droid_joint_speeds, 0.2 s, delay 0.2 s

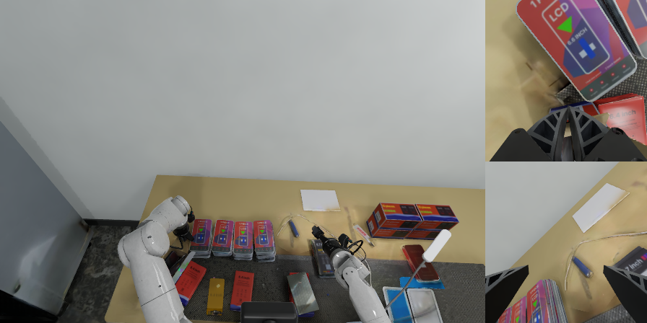R joints -106 -40 97 -120 105 18 -37, 478 -289 221, 84 15 -51, -26 -72 -64, 89. L joints -23 -62 75 -70 -101 38 -32, 481 335 125, 0 -1 -100, -61 -79 1, 10. Camera -74 69 1292, 68 0 -74, 3 -100 2

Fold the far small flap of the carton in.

[0.00, 0.00, 0.00, 0.00, 0.00, 0.00, 0.00, 0.00, -0.21, 0.22, 0.14, -0.39, 0.05, -0.09, 0.19, 0.90]
